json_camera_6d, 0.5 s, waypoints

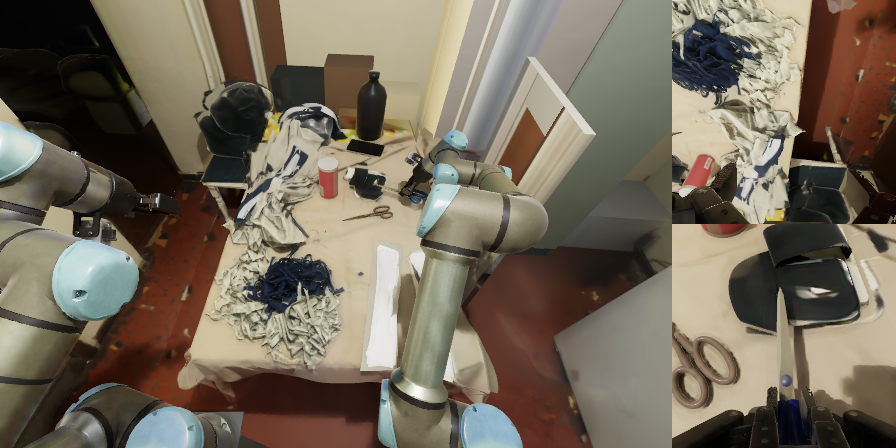R 275 -133 1219, -37 43 82, 48 -67 57, 22. L -376 -23 625, 0 18 98, -100 0 0, 88. Camera 907, 0 -64 -77
{"right": {"position": [0.275, -0.133, 1.219], "rotation": [-0.795, -0.606, -0.039, 0.480, -0.666, 0.570], "gripper": 0.022}, "left": {"position": [-0.376, -0.023, 0.625], "rotation": [-0.004, 0.984, -0.177, -1.000, -0.003, 0.004], "gripper": 0.088}}

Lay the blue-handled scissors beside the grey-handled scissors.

{"right": {"position": [0.230, -0.024, 1.147], "rotation": [-0.906, -0.251, -0.341, -0.032, -0.762, 0.646], "gripper": 0.000}, "left": {"position": [-0.376, -0.023, 0.625], "rotation": [-0.004, 0.984, -0.177, -1.000, -0.003, 0.004], "gripper": 0.088}}
